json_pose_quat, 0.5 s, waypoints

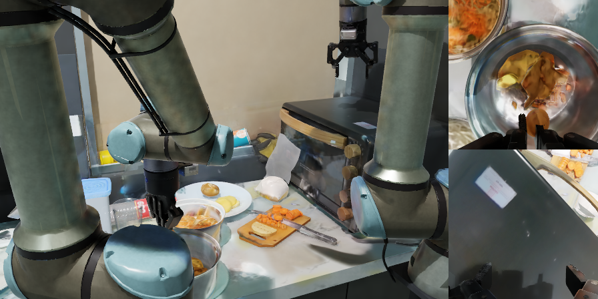R 536 -438 442, 9 -18 -98, 71 70 -6, 82. L 342 207 142, 0 0 -100, -95 -30 0, 10. Camera -465 371 645, 88 -34 -34, -36 -93 0
{"right": {"position": [0.536, -0.438, 0.442], "rotation": [0.078, 0.379, 0.920, -0.065], "gripper": 0.082}, "left": {"position": [0.342, 0.207, 0.142], "rotation": [0.001, 0.805, -0.593, -0.001], "gripper": 0.010}}

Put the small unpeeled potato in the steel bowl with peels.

{"right": {"position": [0.536, -0.438, 0.441]}, "left": {"position": [0.340, 0.211, 0.063], "gripper": 0.000}}
